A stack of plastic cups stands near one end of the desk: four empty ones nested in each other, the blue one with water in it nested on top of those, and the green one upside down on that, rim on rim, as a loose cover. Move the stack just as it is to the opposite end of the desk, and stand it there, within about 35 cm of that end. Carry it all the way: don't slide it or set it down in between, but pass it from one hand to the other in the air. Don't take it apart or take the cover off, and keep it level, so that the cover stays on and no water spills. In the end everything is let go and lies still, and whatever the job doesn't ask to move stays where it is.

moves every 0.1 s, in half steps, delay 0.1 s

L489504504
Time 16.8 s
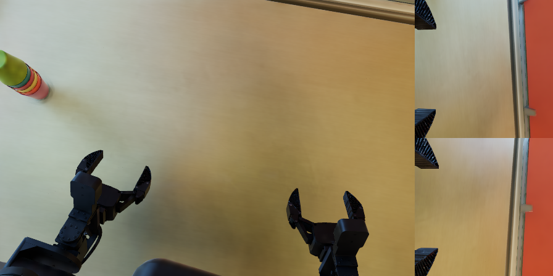C580 R563722263505558581600500494106e555651131 L452723282528558576594498467105e411653158

L475508509
L454512515e453496521
L443516519e440494528
L433520521
L433520523500496502500
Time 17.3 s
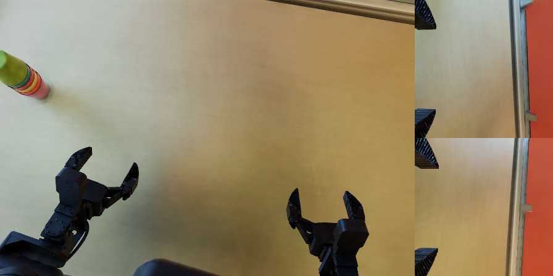C580 R563722263505558581600500494106e555651131 L444726285529558576594497467105e404652162

L432518525502492502500
L434518525504492501500e477504519
L432520525504490501500e476504521
L431522523502490502500
L434520525502490502500
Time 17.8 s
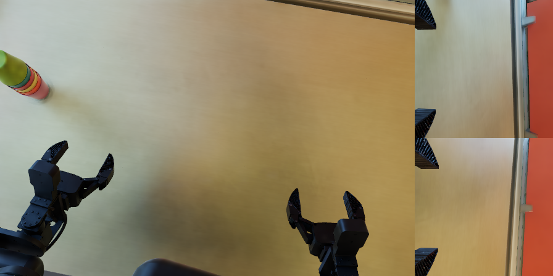C580 R563722263505558581600500494106e555651131 L427731290524556579596498473105e400654166

L434518527502490502500
L434518527504490499500
L434518527504490499500
L434518525502490502500e488512523
L434516527504490501500e486512525
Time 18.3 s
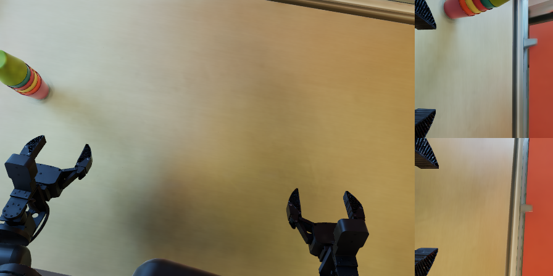C580 R563722263505558581600500494106e555651131 L411736296517555582598499481105e399658170

L434518529504490501500
L436520529502490502500
L437518531502490502500
L437516533504490499500
L437516533504490499500
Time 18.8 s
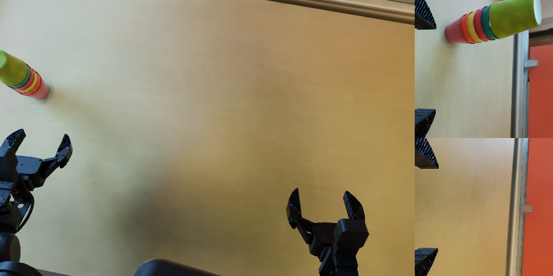C580 R563722263505558581600500494106e555651131 L395741303509553584599500489105e398662177

L435518535504490501500
L442516536504490501500
L451514532502492500500
L470506522
L474504521502496500500
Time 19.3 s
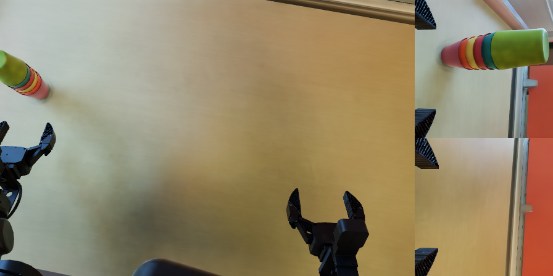C580 R563722263505558581600500494106e555651131 L382746310503551586600500496105e398667185

L476506521
L477506521502496500500
L486502513
L492502512
L492502514
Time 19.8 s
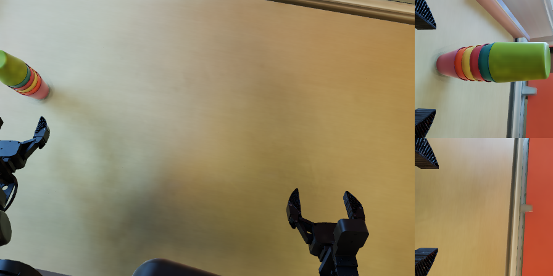C580 R563722263505558581600500494106e555651131 L377747314501550587600500499105e398669189

L493502516
L494504513
L496504513
L497502515
L500500510
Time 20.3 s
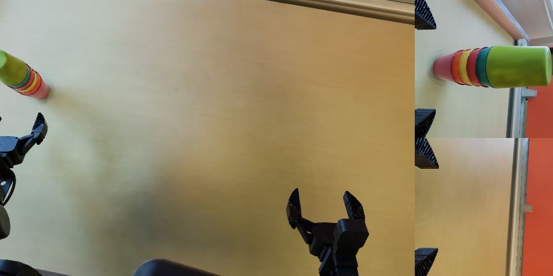C580 R563722263505558581600500494106e555651131 L375748317501550587600500499105e397670193

L501500506
hold
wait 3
L500506508
L499508516
L500510531
